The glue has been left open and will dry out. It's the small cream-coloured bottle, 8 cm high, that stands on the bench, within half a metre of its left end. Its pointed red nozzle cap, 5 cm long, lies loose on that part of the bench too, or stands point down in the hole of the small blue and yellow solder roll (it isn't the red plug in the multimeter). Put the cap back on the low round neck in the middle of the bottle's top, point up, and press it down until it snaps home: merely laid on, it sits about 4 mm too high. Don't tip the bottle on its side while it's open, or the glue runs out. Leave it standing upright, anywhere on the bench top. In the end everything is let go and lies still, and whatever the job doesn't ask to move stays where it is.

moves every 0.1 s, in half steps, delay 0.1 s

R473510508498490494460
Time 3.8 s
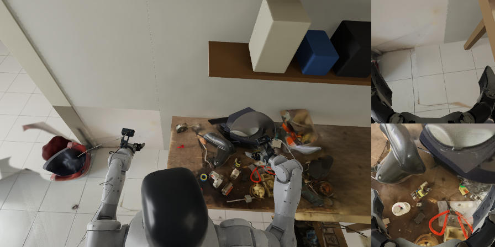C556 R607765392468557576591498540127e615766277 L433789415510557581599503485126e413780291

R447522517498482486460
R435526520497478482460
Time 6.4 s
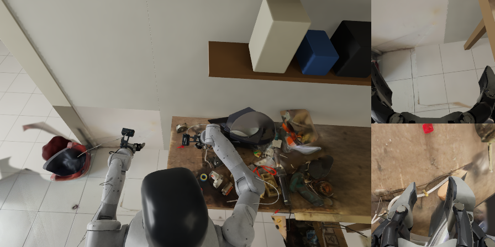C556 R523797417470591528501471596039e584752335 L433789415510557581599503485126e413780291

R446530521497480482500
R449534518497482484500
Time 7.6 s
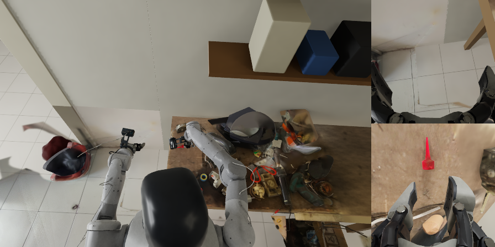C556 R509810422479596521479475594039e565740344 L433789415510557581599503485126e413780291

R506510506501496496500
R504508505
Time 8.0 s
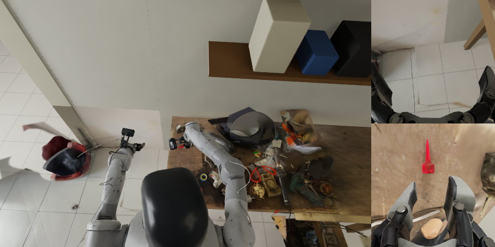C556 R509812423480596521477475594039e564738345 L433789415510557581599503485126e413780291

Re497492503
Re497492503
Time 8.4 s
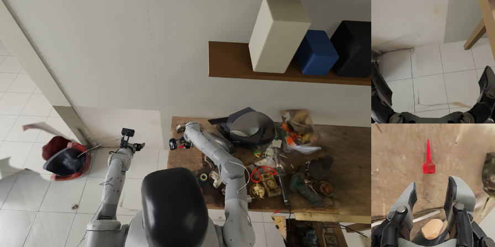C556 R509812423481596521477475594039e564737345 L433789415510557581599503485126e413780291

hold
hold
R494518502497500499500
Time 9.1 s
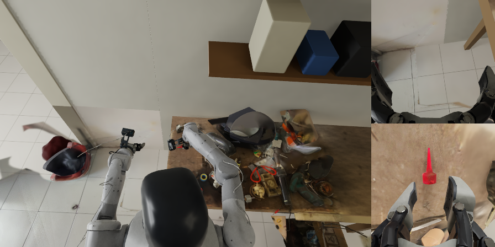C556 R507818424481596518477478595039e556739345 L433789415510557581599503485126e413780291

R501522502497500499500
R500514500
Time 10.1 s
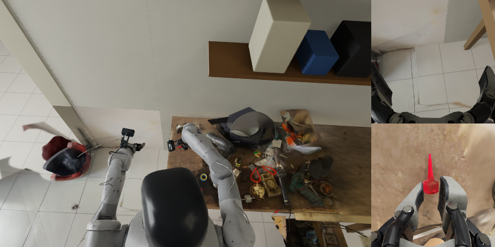C556 R506822424481597517477479595019e551739345 L433789415510557581599503485126e413780291

R502476499493532504490
R496468501494538508490
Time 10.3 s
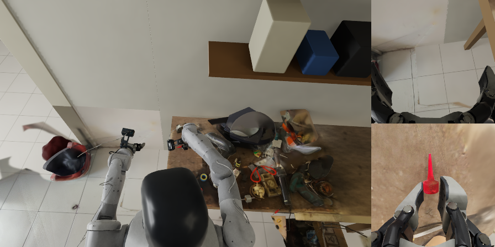C556 R507821424482597516485481597019e552739345 L433789415510557581599503485126e413780291

R496468501495538510490
R497472499494536508490
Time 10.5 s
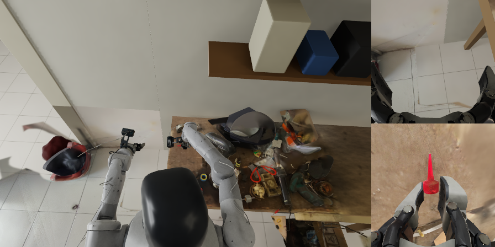C556 R507817423482597517503483599019e554739345 L433789415510557581599503485126e413780291

R499478498494536508490
R496488495494538508490
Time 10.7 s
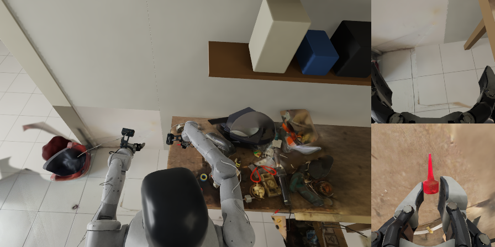C556 R507815423482597517517486598019e555739345 L433789415510557581599503485126e413780291

R498494492494538508490
R496500489494536508490
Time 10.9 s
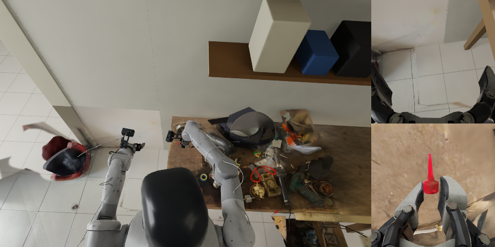C556 R507814423482597518531488594019e557739345 L433789415510557581599503485126e413780291

R497500490494536508490
R497500490494538506490e510500499
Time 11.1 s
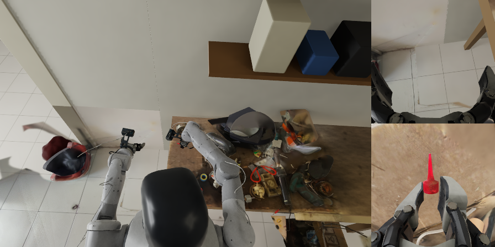C556 R507814422482597519544491589019e558740345 L433789415510557581599503485126e413780291

R497498490492538507490
R502498493494536506490
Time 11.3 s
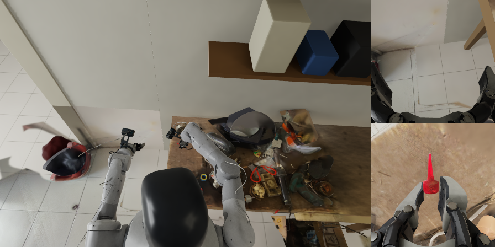C556 R506815420482597518557495582019e559740345 L433789415510557581599503485126e413780291

R502498493494538508490
R498500488494536508490
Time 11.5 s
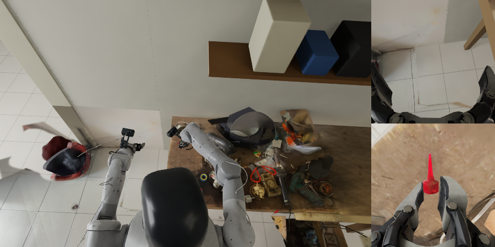C556 R506814420482597519568498573019e561741345 L433789415510557581599503485126e413780291

R496500489494536508490
R497500490494536506490
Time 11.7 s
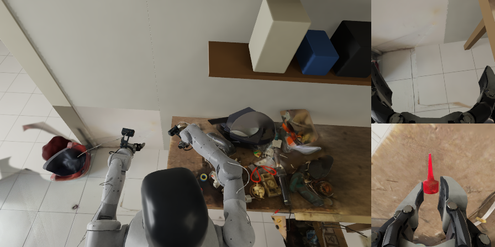C556 R506814419482596520577501564019e562741344 L433789415510557581599503485126e413780291

R499500490492538507490
R497498490492538509490
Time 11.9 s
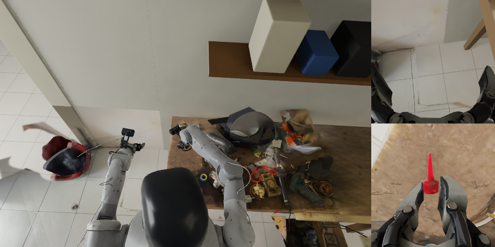C556 R506815418483597519585505552019e562742344 L433789415510557581599503485126e413780291

R499498490494536508490
R499498490494536508490
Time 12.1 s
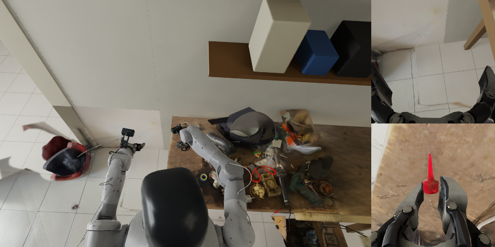C556 R506814417483597519591508540019e563743344 L433789415510557581599503485126e413780291

R497500490494538508490
R497500490494538508490
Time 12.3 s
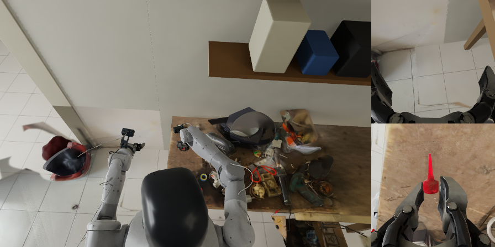C556 R506814416483597520596511526019e564744343 L433789415510557581599503485126e413780291

R497498490494536508490
R498498492494536508490
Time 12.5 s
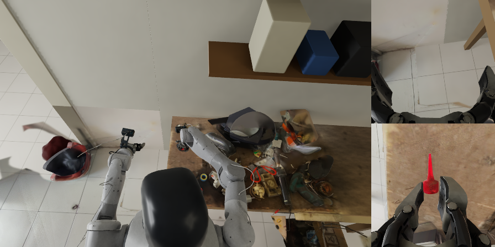C556 R506814415484597520598514512019e565745343 L433789415510557581599503485126e413780291

R498498492494538508490
R498504492494538508490
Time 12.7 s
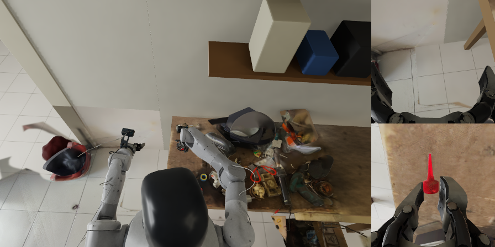C556 R506814414484597520599516502019e566746342 L433789415510557581599503485126e413780291

R498506492494536508490
R498520494494532506490
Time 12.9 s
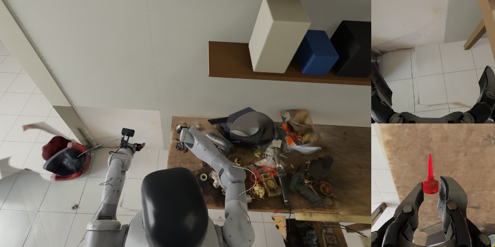C556 R506815413484597520597519484019e566749342 L433789415510557581599503485126e413780291

R499530496495528506490
R497530497497516505490
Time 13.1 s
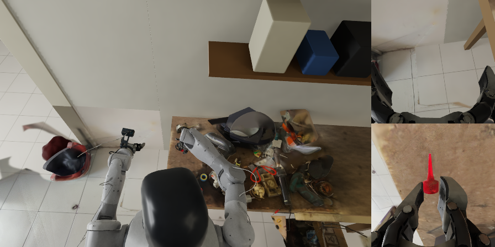C556 R506818413485597520594520474019e565751341 L433789415510557581599503485126e413780291

R497526497499506503490
R500516500
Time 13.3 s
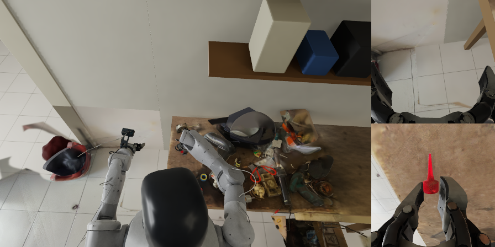C556 R506820413484597520594521472019e565753340 L433789415510557581599503485126e413780291

R500510500
R501504502500500500520
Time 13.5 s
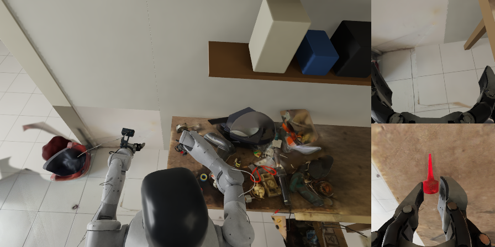C556 R506822413484597520594521472019e564754340 L433789415510557581599503485126e413780291

R498500501500500500520
R500500500500500500516
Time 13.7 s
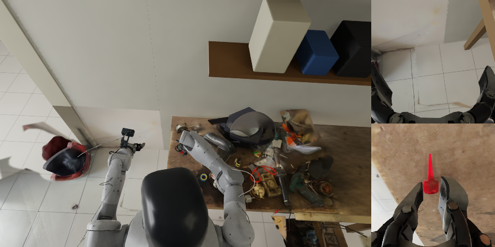C556 R505822413484597520594521472035e564754340 L433789415510557581599503485126e413780291

R501498502
hold
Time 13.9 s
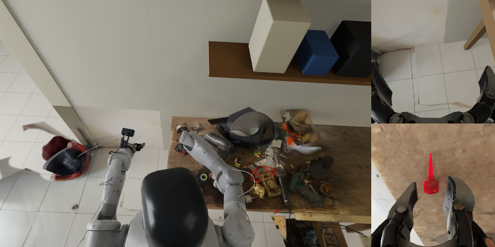C556 R505822413484597520594521472037e564754340 L433789415510557581599503485126e413780291

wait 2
R501470497
R505440494
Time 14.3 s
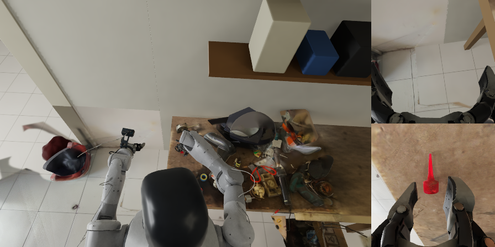C556 R505820412484597519594521472037e565753340 L433789415510557581599503485126e413780291

R508422498
R507422496e476554476
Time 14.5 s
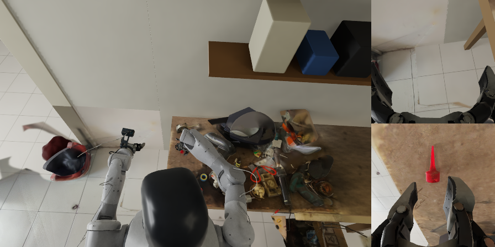C556 R508813413486597519595519474037e565753340 L433789415510557581599503485126e413780291

R493454492501506504500e474554477
R488480487498504507500e481534485
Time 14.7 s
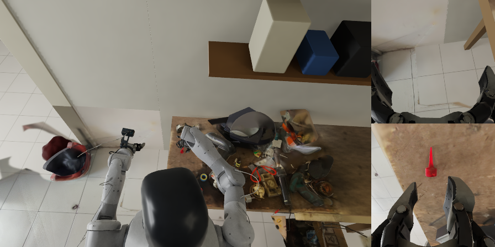C556 R508808412487597521595518473037e564756339 L433789415510557581599503485126e413780291

R491494492496502508500
hold
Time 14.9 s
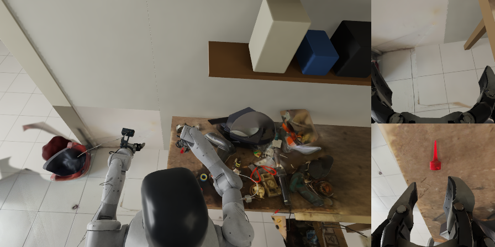C556 R506807411484597520594521472037e563758338 L433789415510557581599503485126e413780291

hold
hold
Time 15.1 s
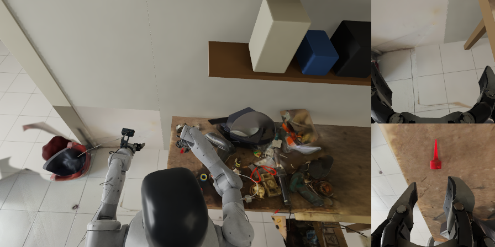C556 R506807411484597519594521472037e563758338 L433789415510557581599503485126e413780291

hold
R516484491504494507493 L529506497496500501460
R532468482509486514493 L560512496492502500460
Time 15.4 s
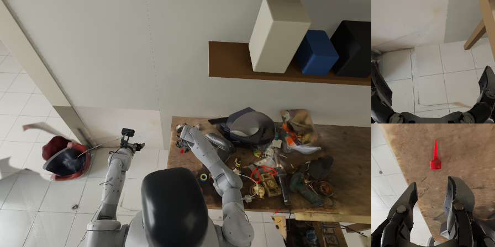C556 R507806411482596520594523474035e566759337 L434789415509558581599504486115e414781291

R537464478511484515495 L576512495489504499460
R535462477511484515500 L572512496490502501460
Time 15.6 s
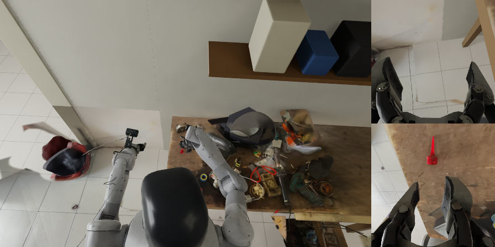C556 R512802409475594522594529481031e572761334 L441791414511561578599503484084e417781293

R534460475510482518500e580498473 L575512498490502501460
R535462477509484516500e578490474 L574514496489504499468
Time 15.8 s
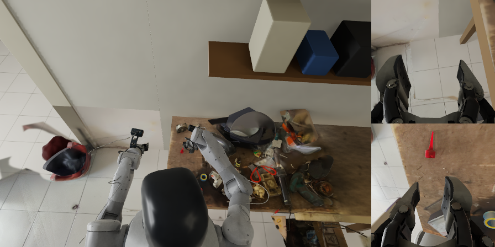C556 R514798406467591523592537488031e579761331 L448792413510564576599503484054e420781296

R542464481512484513500 L572512496491502499484
R537460478511482515500 L572512496490502501494
